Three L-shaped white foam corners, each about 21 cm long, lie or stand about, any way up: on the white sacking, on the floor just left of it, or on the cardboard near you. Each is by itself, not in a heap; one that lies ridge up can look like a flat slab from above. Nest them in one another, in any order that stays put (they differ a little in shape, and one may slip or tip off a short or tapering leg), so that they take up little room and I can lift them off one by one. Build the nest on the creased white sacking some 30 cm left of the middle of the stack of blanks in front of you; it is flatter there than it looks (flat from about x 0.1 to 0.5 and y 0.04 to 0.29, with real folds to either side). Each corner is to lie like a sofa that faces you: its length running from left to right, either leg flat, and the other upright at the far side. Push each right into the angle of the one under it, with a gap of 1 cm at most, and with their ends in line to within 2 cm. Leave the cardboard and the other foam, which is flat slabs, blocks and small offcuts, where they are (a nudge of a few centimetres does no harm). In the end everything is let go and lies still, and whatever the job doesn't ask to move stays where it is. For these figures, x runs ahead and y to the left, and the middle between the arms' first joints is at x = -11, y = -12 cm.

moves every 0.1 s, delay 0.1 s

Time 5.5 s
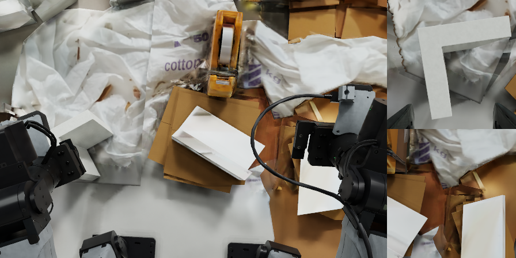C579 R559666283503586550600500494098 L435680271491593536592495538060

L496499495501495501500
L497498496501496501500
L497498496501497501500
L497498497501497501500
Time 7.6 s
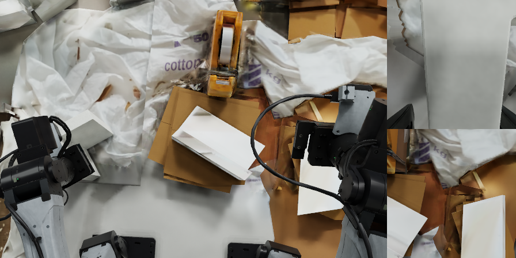C579 R559666283503586550600500494098 L433705267489599512587503550060

L500501503
L500500503
L500500503
L500500503
L501500502
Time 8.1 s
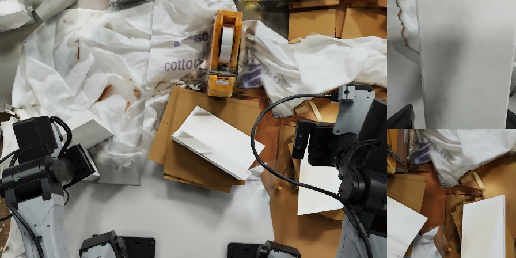C579 R559666283503586550600500494098 L433706267489599512587503550060

hold
hold
L500501500500501500460
L500501500500501500460
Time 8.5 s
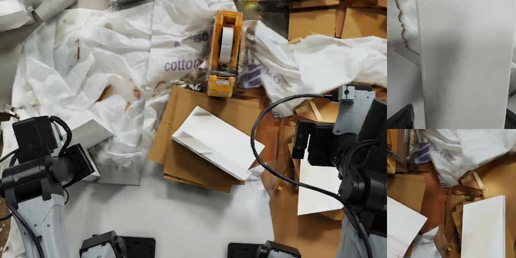C579 R559666283503586550600500494098 L432706267489599513587503550050

L501500500500500500478
L501500500500500500493
L500500500500500500494
L500500500500500500494
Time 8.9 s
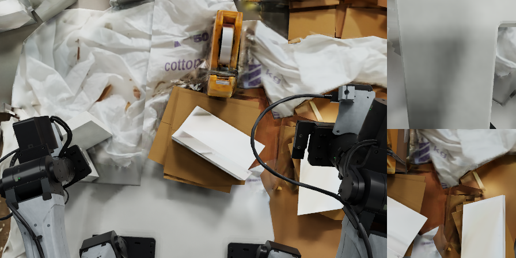C579 R559666283503586550600500494098 L432706267489599512587504549023

R491496511503493502479 L500485500500500500504
R483491523506486504479 L500471501
R471484536511476507473 L503457513504502497500
R460474545516468509482 L505453526508504495500
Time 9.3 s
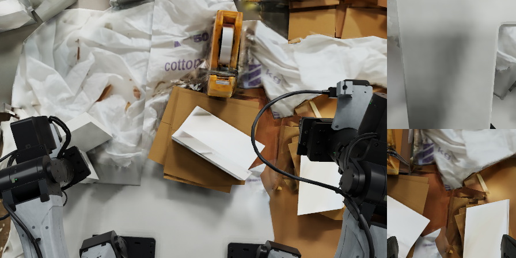C579 R558666286498586551600503499073 L433702266489599511587504549023

R447464548522459511492 L514462545514510488500
R438458550527453512500 L523471559519516482500
R433454545531450513500 L530476568522520478500
R431452539533448513500 L535475570524523476500
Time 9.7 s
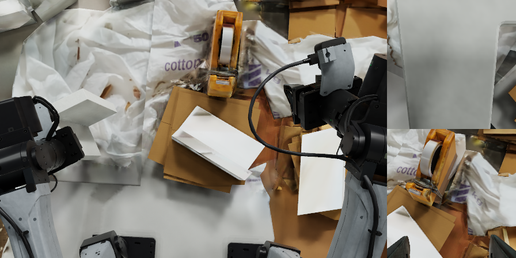C579 R546660304469573561593509536060 L435691279500597524591490541023

R434452528533449513500 L538470569527526475500
R438452520534451513500 L540465568529528475500
R446456511533456512500 L540461563530529476500
R452458504532461512500 L540458558530530477500
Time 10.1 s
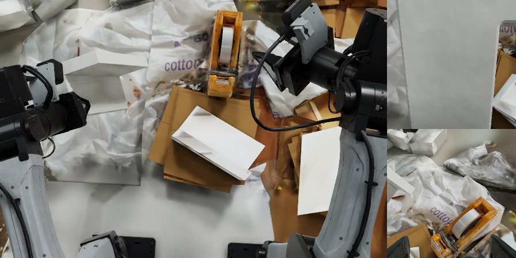C579 R530650318434550556566501575060 L444686301528585545592463514023

R461463498529467511500 L537457548529529479500
R467467495526471510500 L534457541528528481500
R478475493518480507500 L529460531525524484500
R485481492512487505500 L526463525523522486500
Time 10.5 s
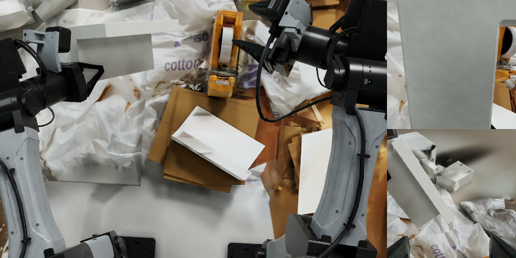C579 R520643321415530544541485590060 L453677316554564554583447480023

R491484493508492503500 L519472515516516489500
R493486494507494502500 L513479508510511492500
R494488495506495502500 L509483504507507495500
R494491496504496502500 L506485505506505496500
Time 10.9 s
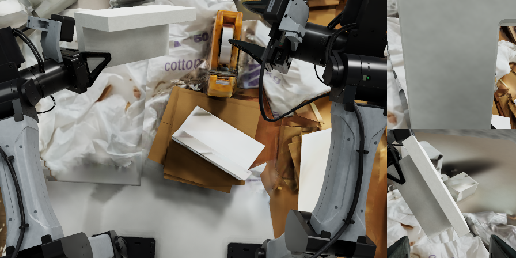C579 R518641320412526540536480591060 L457673320566553554574444463023

R495492497503497501500 L505486505505504497500
R497494498 L504487505504503497500
R499497499 L503490503503503498500
L502496502502502498500
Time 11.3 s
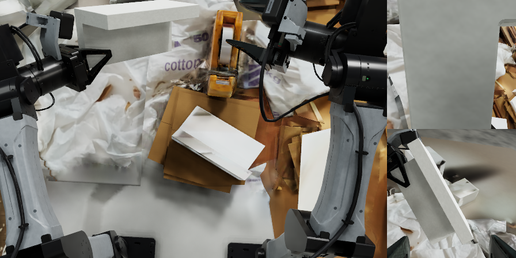C579 R517638319411523539534477591060 L458670321568549554572444460023

R500502501
R500502501
hold
L499502500
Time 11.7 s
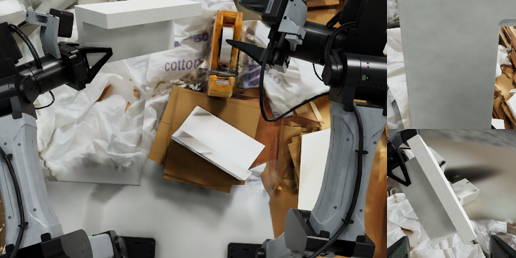C579 R517638320411523538533477592060 L459669321570547554571444457023

hold
R493507506505497499500
R485513513509493497500
R476523519513489496500
R472530524517487495500
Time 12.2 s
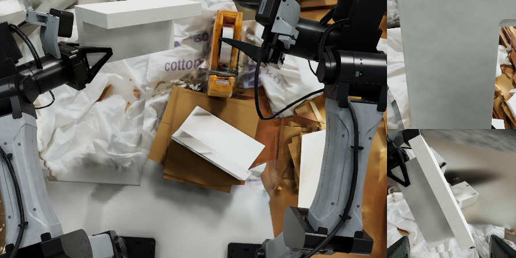C579 R514640322409523535529472592060 L459669321570547554571444457023

R468530523521486495500
R464527520525485495500
R463523515524487497500
R464522512521488497500
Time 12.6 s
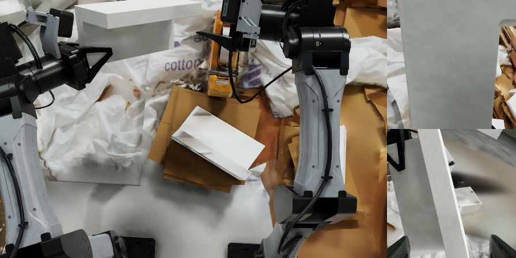C579 R502651331406522525512453587060 L459669321570547554571444457023

R467519507512493498500
R468518509506496499500
R472515507
R476517507496502499500
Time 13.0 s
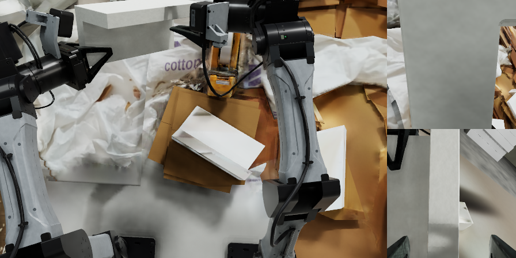C579 R490654333404519519502437577060 L459669321570547554571444457023

R481519508494503498500
R486519509493504498500
R492516508494504498500
R498513507494504498500
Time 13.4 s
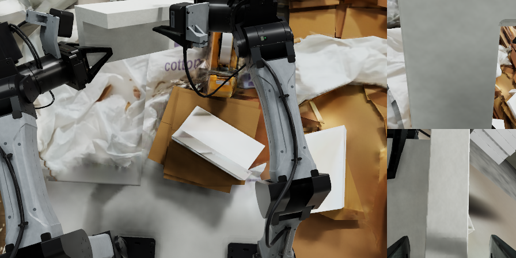C579 R483656334404520518501436577060 L459669321570547554571444457023

R501512507495504499500
R502512506495503499500
R502512505495503499500
R502511505496503499500
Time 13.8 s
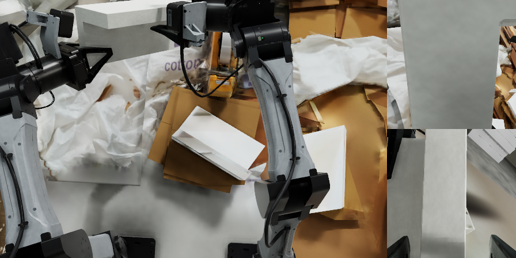C579 R482657335404520519502437578060 L459669321570547554571443458023

R502509504497502499500
R502504503
R501501502
R501501501
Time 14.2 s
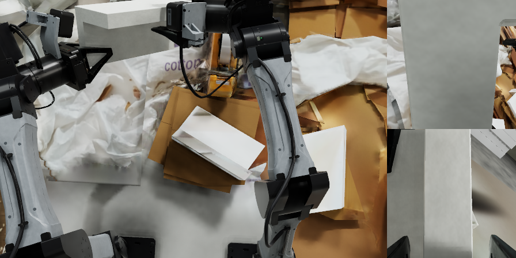C579 R482659335404521520503440580060 L459669321570548554571444458023

hold
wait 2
R501501501500500500460
R500501501500500500460
R500501500500500500478
